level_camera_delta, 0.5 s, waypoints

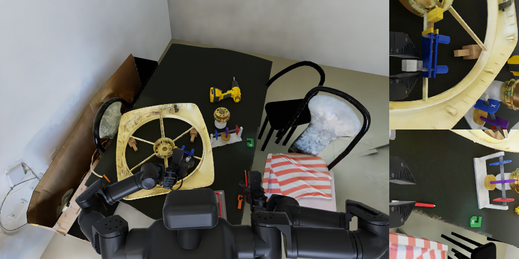R 238 1083 417, -6 75 66, 100 -1 9, 29. L -57 1115 567, 24 70 67, 94 -1 -34, 27. Camera 1185, -1 82 57, 100 2 0

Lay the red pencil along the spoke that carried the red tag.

R523550479498516500501 L499500500500500500501
